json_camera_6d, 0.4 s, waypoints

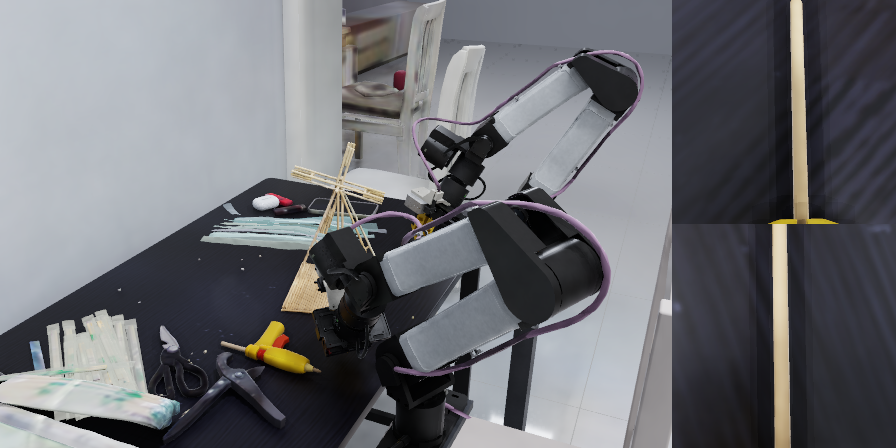R 172 30 1438, -54 83 13, -67 -51 54, 2. L 9 181 1095, -16 45 88, 95 -18 27, 2. Camera 625, 0 -92 -40
{"right": {"position": [0.172, 0.030, 1.438], "rotation": [-0.514, -0.205, -0.833, -0.669, -0.512, 0.539], "gripper": 0.002}, "left": {"position": [0.009, 0.181, 1.095], "rotation": [-0.279, -0.876, 0.394, 0.946, -0.180, 0.269], "gripper": 0.002}}

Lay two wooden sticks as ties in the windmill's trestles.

{"right": {"position": [0.108, 0.004, 1.428], "rotation": [-0.085, -0.140, -0.986, -0.739, -0.655, 0.157], "gripper": 0.000}, "left": {"position": [-0.019, 0.132, 1.114], "rotation": [-0.049, -0.959, 0.279, 0.998, -0.038, 0.044], "gripper": 0.000}}
